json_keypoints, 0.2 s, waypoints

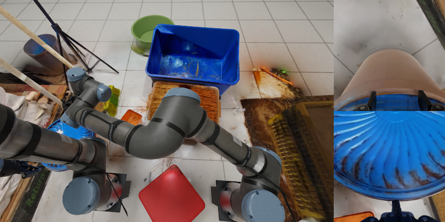R 364 490 278, -29 20 -94, 59 81 0, 0. L 100 678 277, 21 -15 -97, 58 81 0, 61. Camera 71 -3 1015, 44 5 -89, 6 -100 -3
{"right": {"points": [398.7, 465.3, 390.6, 358.3, 481.7, 278.3, 370.0, 498.0, 278.3]}, "left": {"points": [74.1, 696.5, 392.4, 123.0, 710.8, 276.5, 76.1, 645.2, 276.7]}}

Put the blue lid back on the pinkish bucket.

{"right": {"points": [395.0, 469.4, 388.4, 354.1, 486.3, 276.4, 365.8, 502.6, 276.4]}, "left": {"points": [74.6, 695.3, 387.1, 123.8, 708.4, 271.4, 77.4, 643.4, 271.8]}}
